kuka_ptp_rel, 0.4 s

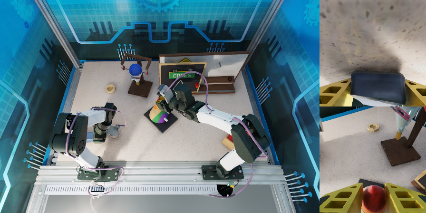R joints 36 89 52 6 -17 -11, 326 3 177, 47 74 -49, 85 -53 1, 24. L joints -7 93 39 -46 -28 68, 200 350 17, -7 49 -87, -99 -16 -2, 51. Camera -158 -4 961, 50 0 -87, -1 -100 -1

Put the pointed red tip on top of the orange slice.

R: PTP_REL {A1 0.27, A2 0.32, A3 -0.19, A4 0.63, A5 0.24, A6 0.14}
R: GRIP(20.2)
L: GRIP(44.9)
